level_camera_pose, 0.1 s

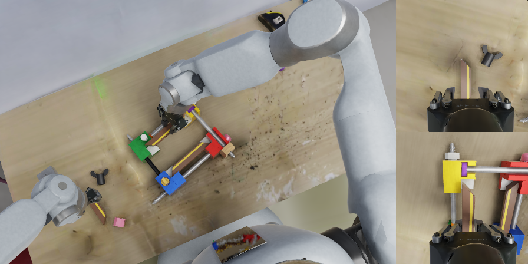R -88 1153 266, -18 97 -17, 68 0 -74, 24. L -308 1164 46, 0 100 0, 79 0 61, 50. Camera 1239, 0 98 22, 100 0 0
R478788316482597483568500426024 L423791261500600500579500561050

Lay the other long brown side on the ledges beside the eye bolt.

R478788316481597483567500426000
